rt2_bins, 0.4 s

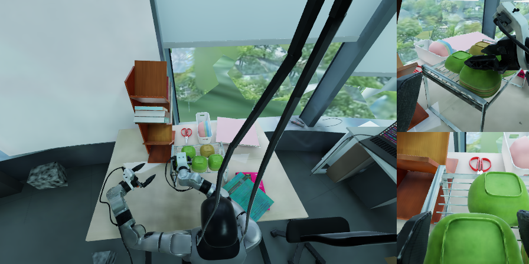R 413 142 225, 93 11 -35, 11 -99 0, 69. L 306 295 298, 67 -74 -1, -74 -67 1, 84. Camera -115 66 1021, 67 -3 -74, -6 -100 -1

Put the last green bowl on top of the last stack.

0 128 126 149 128 128 128 46 128 128 128 128 128 128 0
